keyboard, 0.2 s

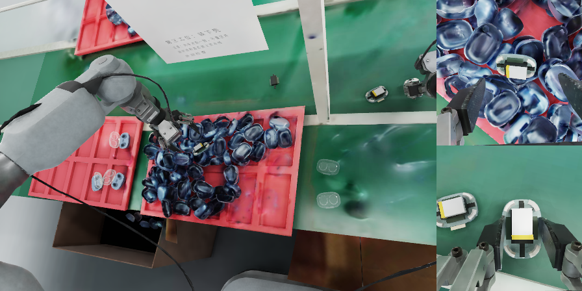R 242 822 375, -6 89 45, 99 0 13, 36. L -369 714 258, 14 97 -18, -74 -2 -67, 71. Camera 861, -35 89 29, 93 36 0

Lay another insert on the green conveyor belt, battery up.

R> f3 x11 L> d5 f6 s1 j4 x1
